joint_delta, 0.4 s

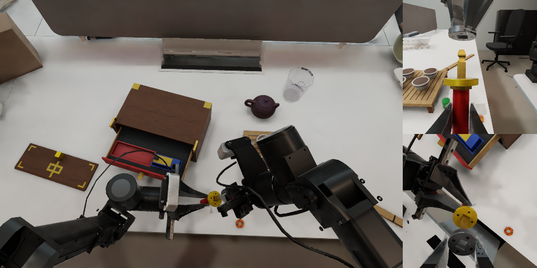R joints 30 92 92 -69 -24 6, 275 -60 214, 7 51 -86, 50 -76 -41, 28. L joints -27 107 36 69 61 2, 277 -7 136, 2 -100 -3, -100 -2 0, 16. Camera 154 -3 750, 44 2 -90, 5 -100 0

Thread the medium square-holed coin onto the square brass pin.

R500503499507493498472 L500500500500500500484
